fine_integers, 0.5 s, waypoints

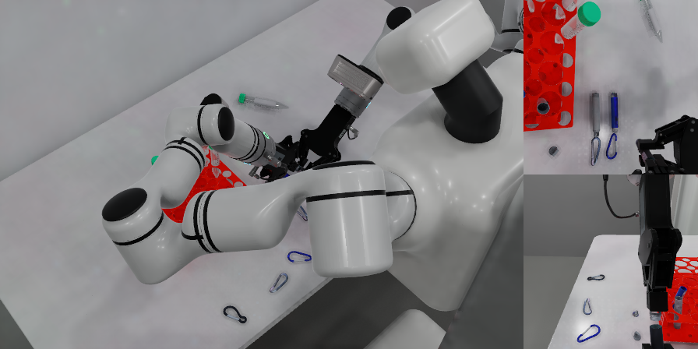R 290 -38 101, 0 82 -57, 100 0 0, 14. L 291 -6 143, 0 -59 -81, 0 -81 59, 3. Camera -217 565 1118, 43 -42 -80, -70 -72 0
29010,-3789,10136,-16421,-16423,-8505,1379,29069,-597,14256,25149,-45,52,258

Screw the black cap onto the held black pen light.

29011,-3842,10087,-16422,-16426,-8510,0,29022,-1079,13804,25110,47,516,0
